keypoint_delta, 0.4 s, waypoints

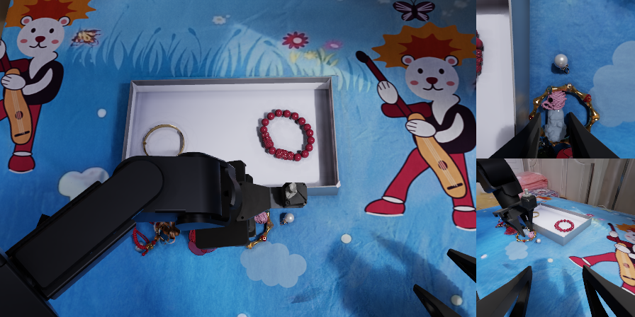R 192 584 126, -66 18 73, 74 0 67, 55. L -30 665 228, 26 95 16, 4 16 -99, 30. Camera 681, -5 90 43, 100 5 0

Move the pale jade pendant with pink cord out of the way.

R500500500497500497504501503 L500500502498498518499505475
